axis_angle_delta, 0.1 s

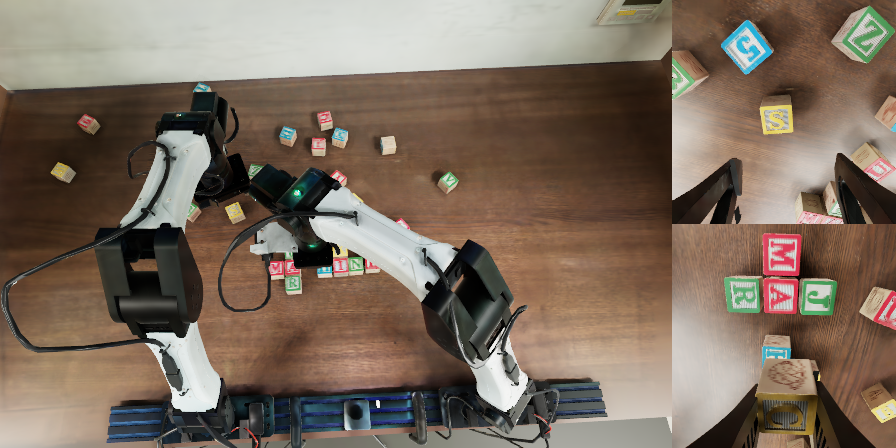R 280 70 109, 1 2 -100, 100 5 1, 29. L 403 229 100, 2 0 -100, 36 -93 1, 59. Camera 22 31 908, 36 -1 -93, -4 -100 -1

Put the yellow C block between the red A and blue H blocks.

right position: -0.5 1.4 0.0; rotation: 0.11 -0.33 -0.94 1.8; gripper: 1.4
left position: 0.8 0.8 0.1; rotation: -0.02 -0.50 0.87 1.1; gripper: 6.0
